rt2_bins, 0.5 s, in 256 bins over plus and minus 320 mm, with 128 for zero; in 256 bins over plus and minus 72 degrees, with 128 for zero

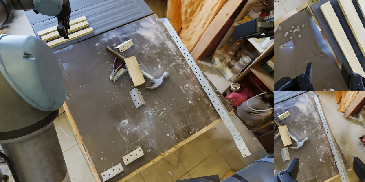R 369 -347 439, 49 -1 -87, -2 -100 -1, 87. L 728 177 111, 1 8 -100, 100 -9 0, 52. Camera 91 -13 779, 43 -11 -90, -13 -99 6

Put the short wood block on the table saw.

0 128 128 128 128 128 128 0 100 77 128 138 127 65 33
